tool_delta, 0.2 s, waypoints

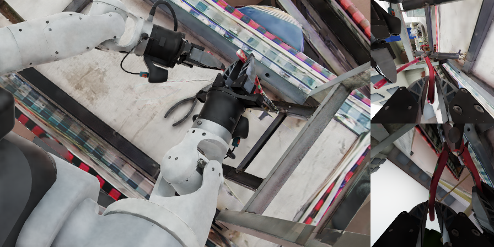R 115 865 347, 44 10 89, -70 66 27, 13. L 71 958 373, 93 28 -26, -21 94 27, 13. Camera 1721, 0 97 25, 100 0 0

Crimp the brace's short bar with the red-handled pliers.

R501504500499500501487 L503504500498500501487
